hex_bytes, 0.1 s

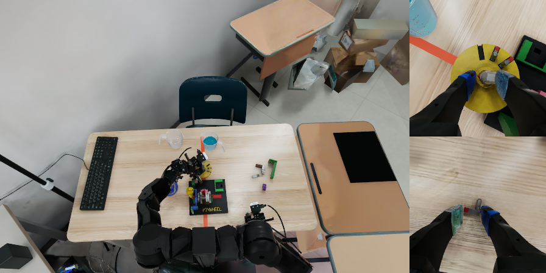R 202 1227 272, -13 77 62, 98 1 20, 21. L -27 1155 482, 55 78 31, 48 1 -88, 24. Camera 1242, -1 87 50, 100 2 0

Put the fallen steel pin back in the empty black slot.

7E98027F4800800800E22800800800800800800E42
